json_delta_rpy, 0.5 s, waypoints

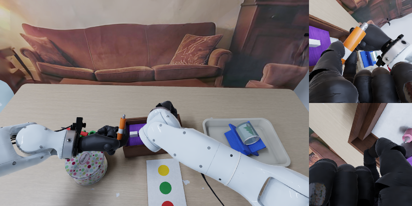R 525 -67 100, 5 -1 -100, -98 17 -5, 15, tips 12 -135 186, 8 -160 187, -6 -136 119, 4 -134 105, 26 -135 103. L 448 101 169, 77 -28 -57, -34 -94 0, 15, tips 21 139 188, 21 166 184, -1 143 106, 14 142 90, 39 133 86. Camera 89 -14 686, 69 0 -73, -1 -100 -1

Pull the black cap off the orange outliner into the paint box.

{"right": {"position": {"x": -0.6, "y": -0.2, "z": -77.7}, "rotation": {"roll": -0.1, "pitch": 0.0, "yaw": 0.1}, "grip": 0.00, "thumb": {"thumb_x": -0.8, "thumb_y": 0.9, "thumb_z": 0.7}, "index": {"index_x": -0.3, "index_y": -0.9, "index_z": 0.7}}, "left": {"position": {"x": 0.3, "y": -0.1, "z": 0.5}, "rotation": {"roll": -0.7, "pitch": 0.4, "yaw": -0.2}, "grip": 0.00, "thumb": {"thumb_x": -0.5, "thumb_y": 0.4, "thumb_z": 0.0}, "index": {"index_x": -0.2, "index_y": 0.6, "index_z": 0.4}, "little": {"little_x": -0.1, "little_y": 0.0, "little_z": -0.1}}}
